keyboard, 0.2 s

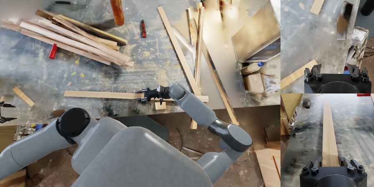R -30 953 232, -81 59 4, 5 0 100, 43. L -732 811 98, 20 98 7, 33 0 -94, 72. Camera 972, 0 97 25, 100 0 0

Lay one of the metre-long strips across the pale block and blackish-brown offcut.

R> r17 x43
